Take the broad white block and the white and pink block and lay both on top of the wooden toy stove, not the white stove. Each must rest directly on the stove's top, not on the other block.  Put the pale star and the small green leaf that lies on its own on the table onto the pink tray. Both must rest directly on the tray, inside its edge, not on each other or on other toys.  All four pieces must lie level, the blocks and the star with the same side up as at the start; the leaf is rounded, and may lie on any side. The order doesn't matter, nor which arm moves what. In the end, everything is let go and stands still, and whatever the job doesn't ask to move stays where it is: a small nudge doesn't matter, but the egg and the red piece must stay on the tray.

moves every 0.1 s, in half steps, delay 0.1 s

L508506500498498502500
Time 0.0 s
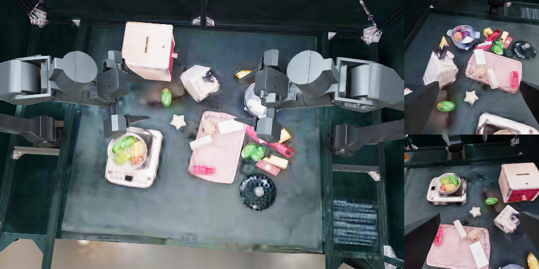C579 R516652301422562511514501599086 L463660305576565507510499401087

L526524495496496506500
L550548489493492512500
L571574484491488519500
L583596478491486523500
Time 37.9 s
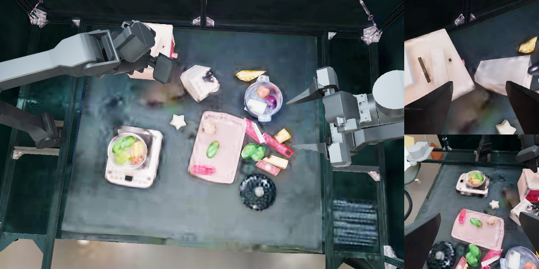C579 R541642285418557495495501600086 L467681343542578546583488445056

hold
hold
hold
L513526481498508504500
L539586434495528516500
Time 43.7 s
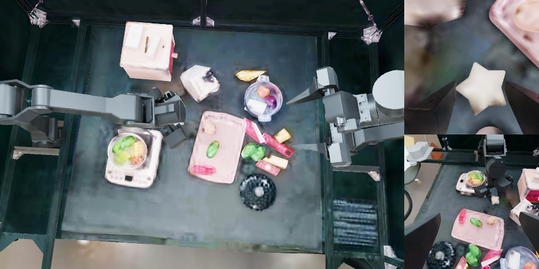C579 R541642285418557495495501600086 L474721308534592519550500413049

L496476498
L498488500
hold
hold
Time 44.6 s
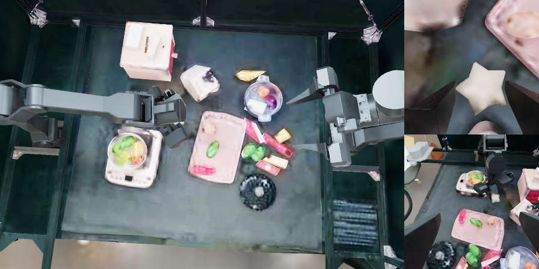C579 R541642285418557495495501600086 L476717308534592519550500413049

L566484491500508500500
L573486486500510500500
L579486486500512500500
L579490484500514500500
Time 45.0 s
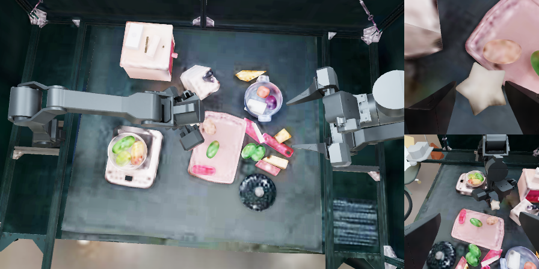C579 R541642285418557495495501600086 L491714305536592517544500410049

L579492482500514500500
L575496482500514500500
L569500480500512500500
L559504481500512500500
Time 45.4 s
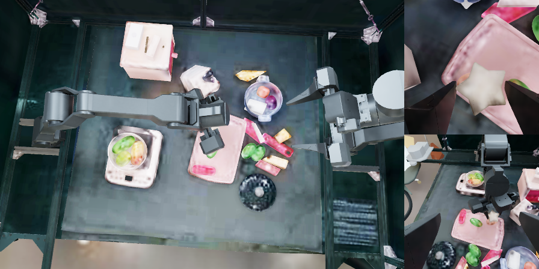C579 R541642285418557495495501600086 L507713302537592514535500406049

L549506485500510500500
L539508486500510500500
L530504490500506500500
L516504495
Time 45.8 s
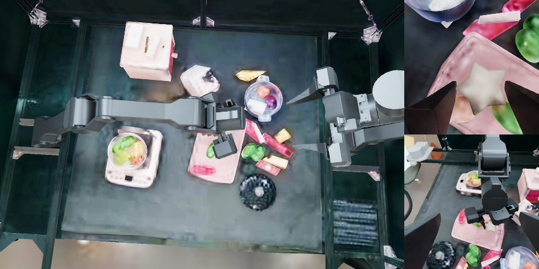C579 R541642285418557495495501600086 L514714299538592512529500404049

L506502498
hold
hold
hold
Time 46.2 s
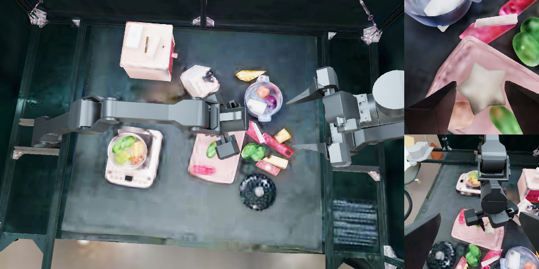C579 R541642285418557495495501600086 L516715299537592511529500404049

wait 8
L506526500
L518572503
L518588503
L508552502
L502510502
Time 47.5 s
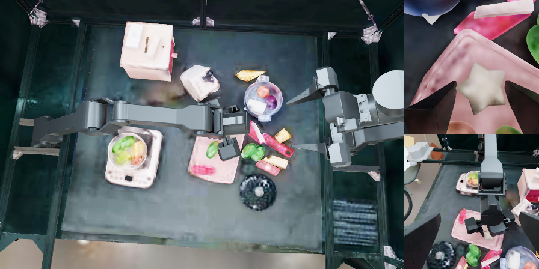C579 R541642285418557495495501600086 L518728299537592511529500404049

hold
hold
hold
L500500500500502498519
L500500500500502498519
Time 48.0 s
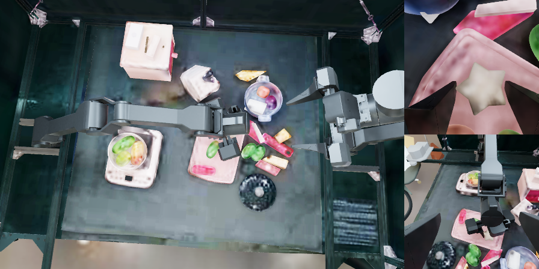C579 R541642285418557495495501600086 L518727299537592511529500404056

L500500500500500500512
hold
hold
hold
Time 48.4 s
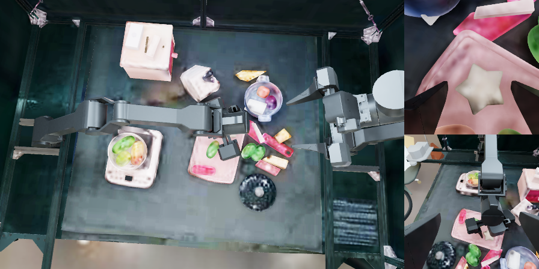C579 R541642285418557495495501600086 L518727299538592511528500404068

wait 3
L498488500
L494476500
L494468498
L494468498500502498500
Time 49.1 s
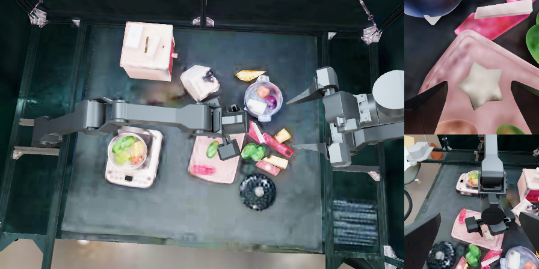C579 R541642285418557495495501600086 L517724299538592511528500404068

L496472500
L498486500
L500496498
hold
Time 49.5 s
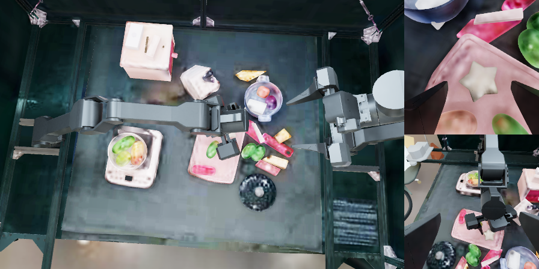C579 R541642285418557495495501600086 L517720299538592511528500404068

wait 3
L486462501
L456390500
L446366499
L468418500
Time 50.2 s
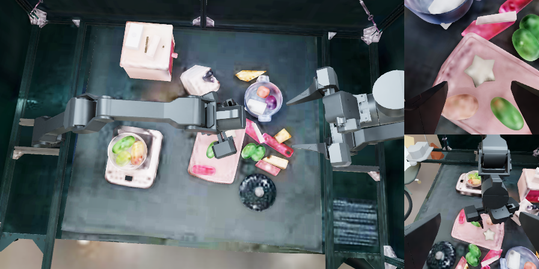C579 R541642285418557495495501600086 L511703299539592511528500404068

L492482500
L500506500
hold
hold
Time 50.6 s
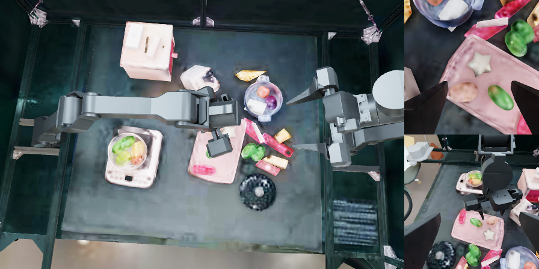C579 R541642285418557495495501600086 L509702299538592511527500404068

hold
hold
hold
hold
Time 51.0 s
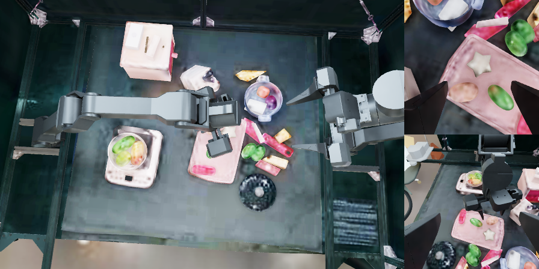C579 R541642285418557495495501600086 L509702299538592511527500404068

hold
hold
hold
hold
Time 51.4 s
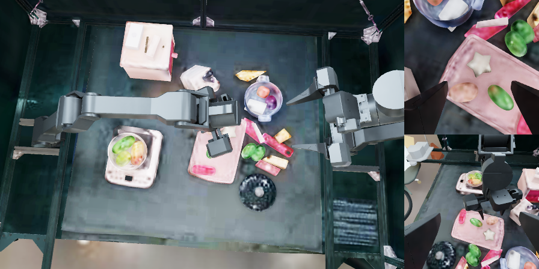C579 R541642285418557495495501600086 L510702299538592511527500404068

hold
hold
hold
hold
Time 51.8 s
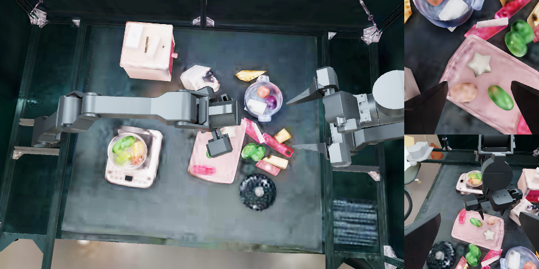C579 R541642285418557495495501600086 L510702299538592511527500404068

done
